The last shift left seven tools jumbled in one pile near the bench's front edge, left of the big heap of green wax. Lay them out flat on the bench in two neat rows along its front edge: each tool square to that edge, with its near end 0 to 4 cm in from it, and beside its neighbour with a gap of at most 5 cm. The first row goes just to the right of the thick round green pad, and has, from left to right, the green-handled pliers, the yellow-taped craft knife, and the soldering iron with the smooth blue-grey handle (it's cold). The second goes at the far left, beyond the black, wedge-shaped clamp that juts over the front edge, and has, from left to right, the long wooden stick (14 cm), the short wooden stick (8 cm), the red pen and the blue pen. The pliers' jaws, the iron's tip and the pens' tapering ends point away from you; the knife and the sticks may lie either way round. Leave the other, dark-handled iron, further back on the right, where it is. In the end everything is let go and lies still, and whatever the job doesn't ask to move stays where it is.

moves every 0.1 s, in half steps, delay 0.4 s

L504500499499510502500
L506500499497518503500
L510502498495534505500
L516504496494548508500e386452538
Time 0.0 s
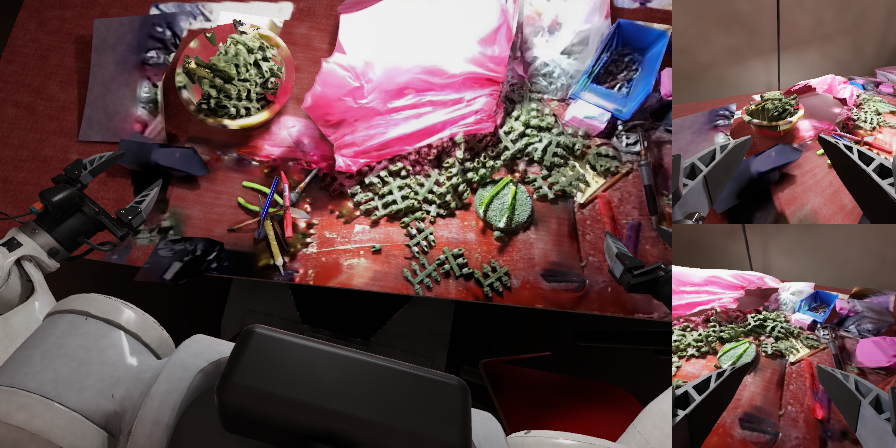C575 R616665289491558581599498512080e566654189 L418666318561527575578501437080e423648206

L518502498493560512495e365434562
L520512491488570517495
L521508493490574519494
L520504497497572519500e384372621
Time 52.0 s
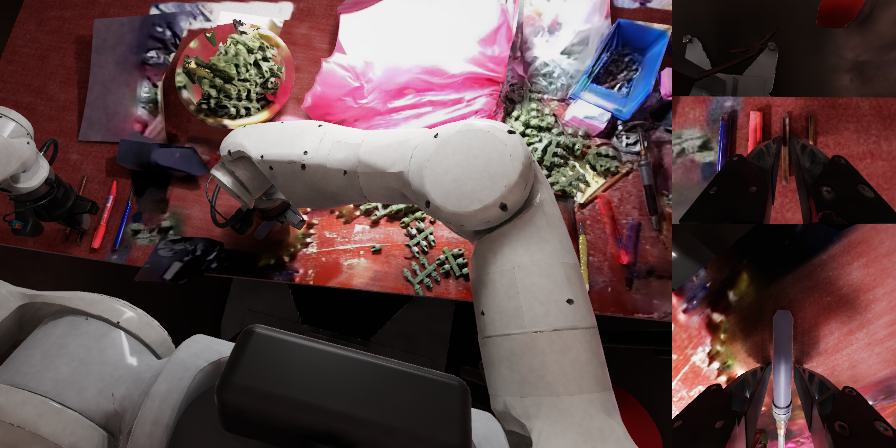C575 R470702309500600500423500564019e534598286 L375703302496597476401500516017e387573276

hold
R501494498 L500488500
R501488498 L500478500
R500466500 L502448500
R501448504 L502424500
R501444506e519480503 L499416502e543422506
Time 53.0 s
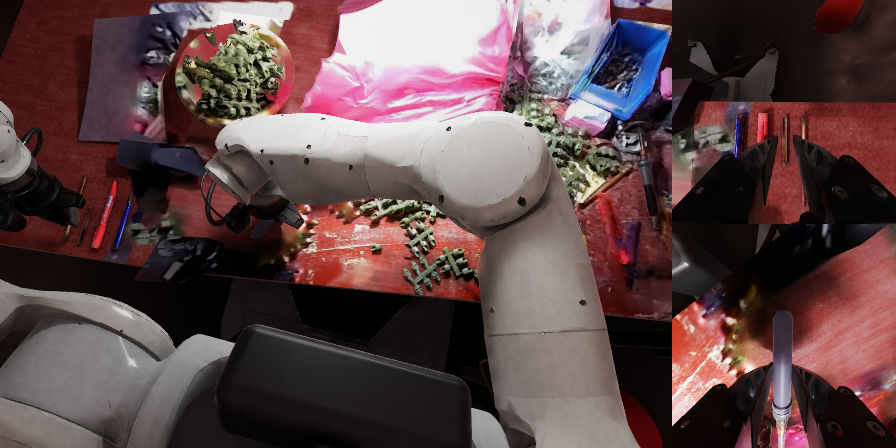C575 R470693309500600500423500564020e536594286 L375687302496597476401500516018e393560276

L503500495
L503502497
hold
hold
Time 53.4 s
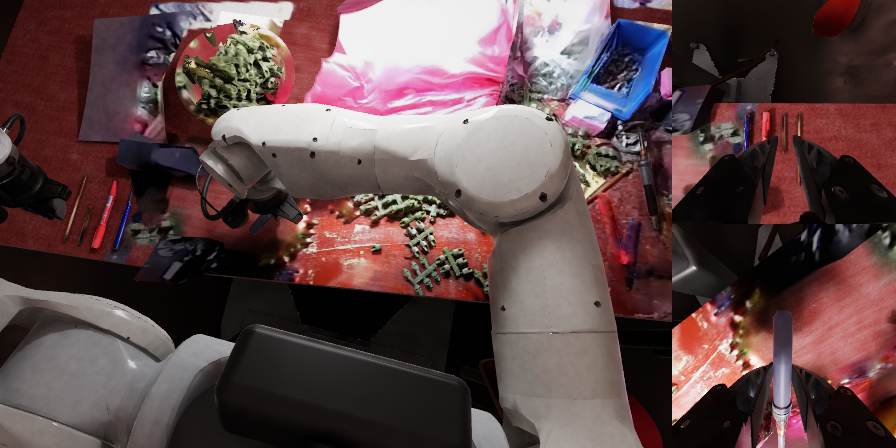C575 R470690309500600500423500564020e538593287 L375683302496597476401500516018e396555276

R509496487
R516496473500498500490
R534492455500494500490
R551488440500494500490
R577482428500492500490
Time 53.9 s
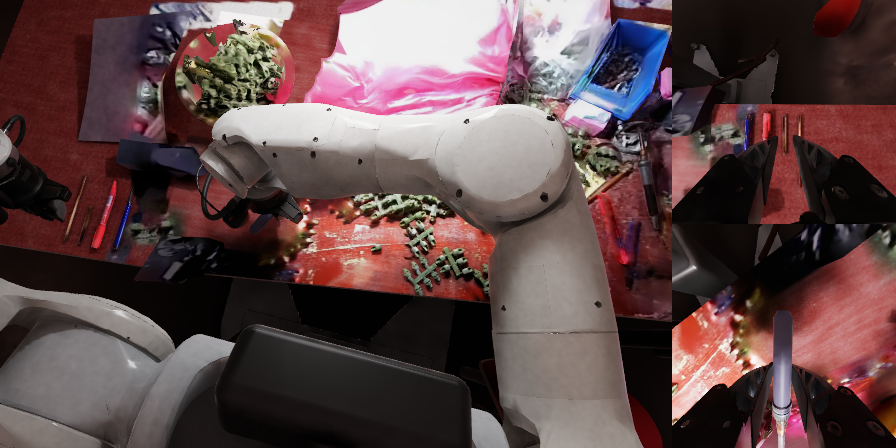C575 R471690308500600500424500564020e540592287 L375683302496597476401500516018e396555276

R594480423500490500490
R611480434500490500490
R619480446500490500490
R625480465500490500490
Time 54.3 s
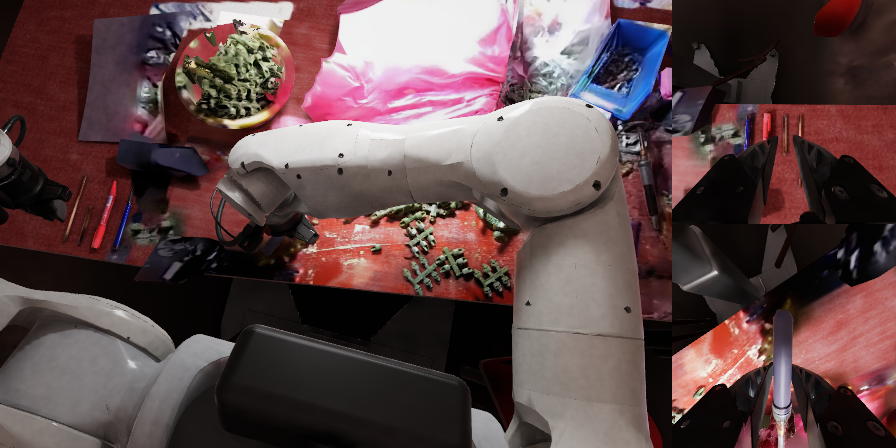C575 R480688295500600500420500560020e551588286 L375683302496597476401500516018e396555276

R629478479500488500490
R632480494502490500490
R632482503502492501490
R632486511502492501490
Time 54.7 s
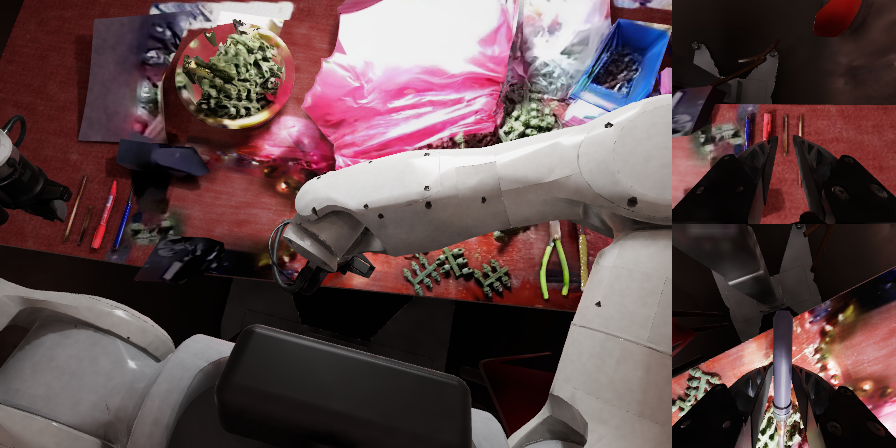C575 R503684283500600499415501552020e571581279 L375683301496597476401500516018e396555276

R632488517502492500490
R631490521502494500490
R631492523502494501490
R631498523502494501490
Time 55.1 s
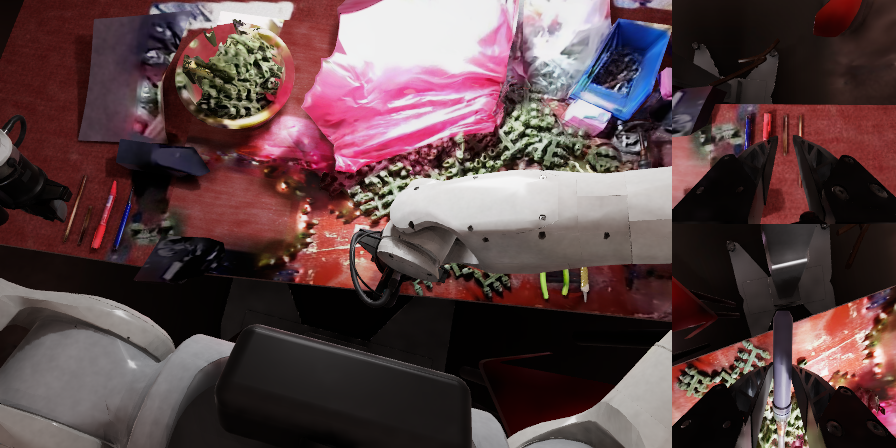C575 R530682281500600499410501543020e591573264 L375683301496597476401500516018e396555276

R633500523504494501490
R632504519504492501490
R631508515502494501490
R630512509502494501490
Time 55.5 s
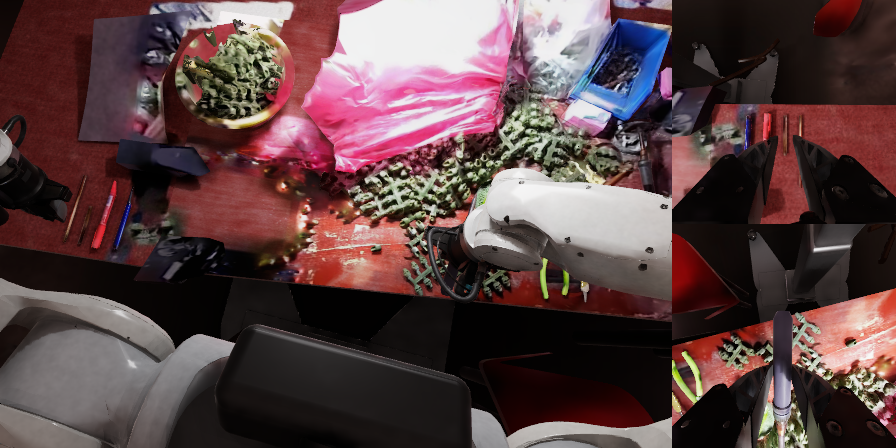C575 R556682284501600498406501534020e605571244 L375683301496597476401500516018e396555276

R631514505502492501490
R631518497500494500490
R632522492500494500490
R630526485500492500490
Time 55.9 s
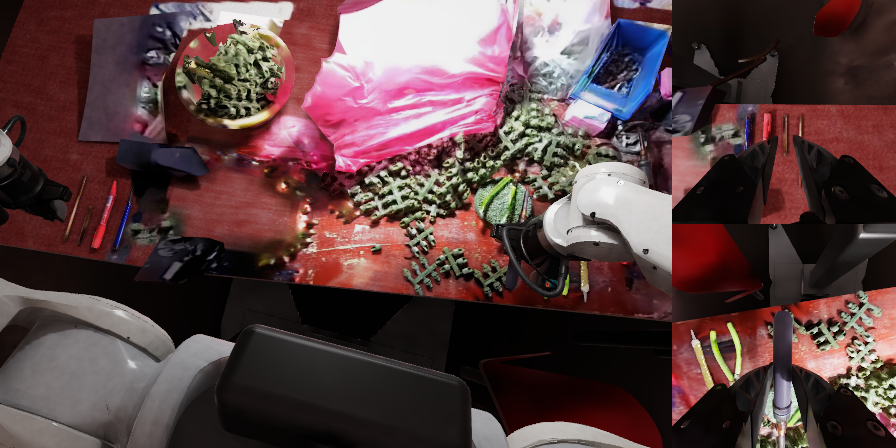C575 R583683286500600500403501524020e612575228 L375683301496597476401500516018e396555276

R628528477500492500490
R609532475498494500490e498492509
R591536478498496500490e496476534
R558534494499494496490
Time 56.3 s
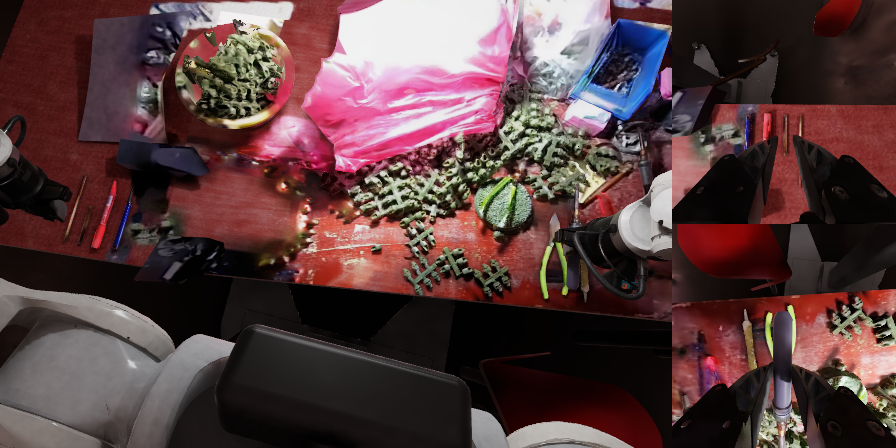C575 R609687286501600501401500515020e614580219 L375683301496597476401500516018e396555276

R527542502
R503544489
R502536489e494492541
R501524496e493488539
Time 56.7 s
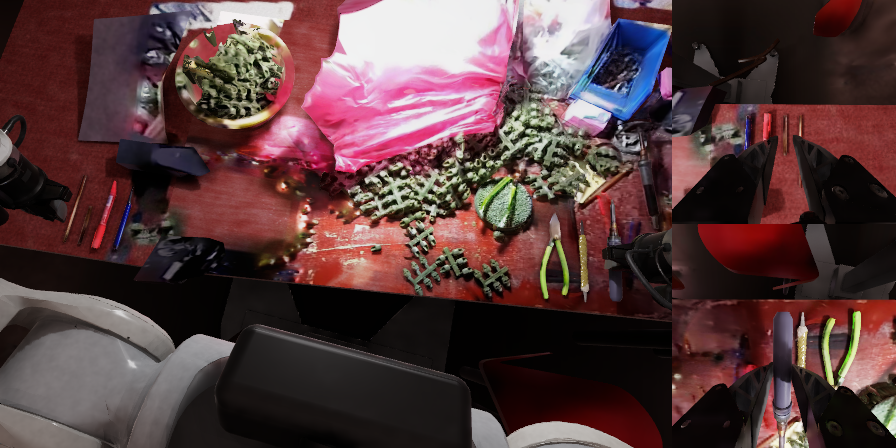C575 R627694283500600502401500511020e614581220 L375683301496597476401500516018e396555276

R505514497
R502508500
R501508496
R502504500500500500514
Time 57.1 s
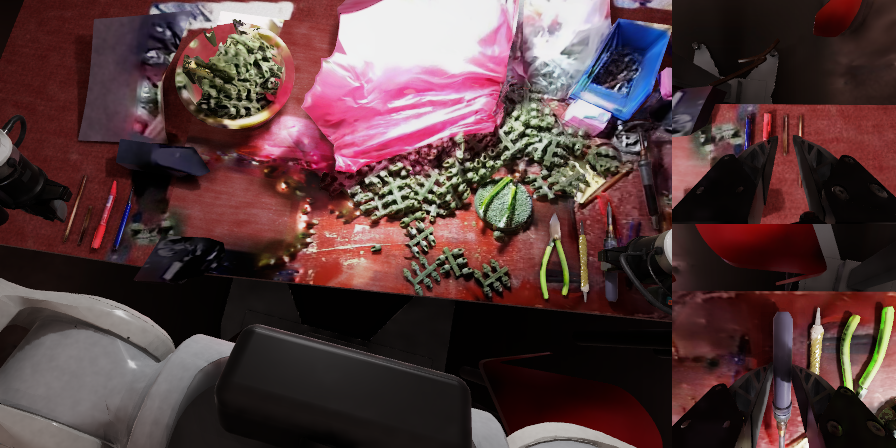C575 R627701282500600501401500511020e613581226 L375683301496597476401500516018e396555276

R502502501500500500514e497494511
R500500502500500500511e497494511
hold
hold
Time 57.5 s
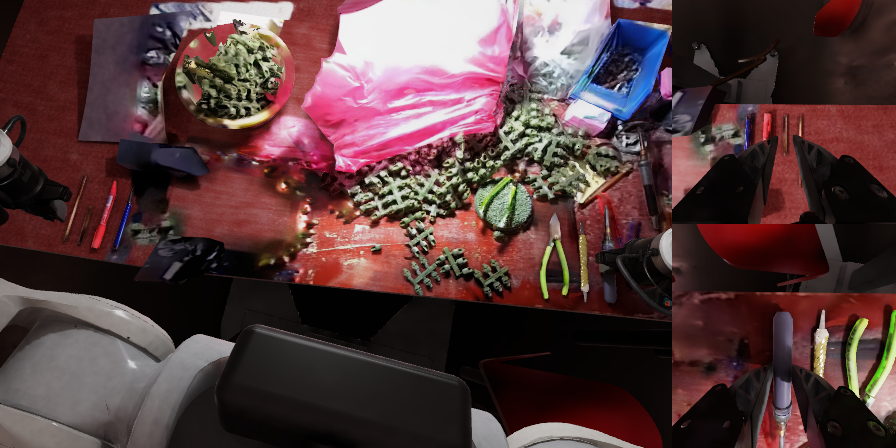C575 R627702282500600500401500511020e613580229 L375683301496597476401500516018e396555276

hold
hold
hold
hold
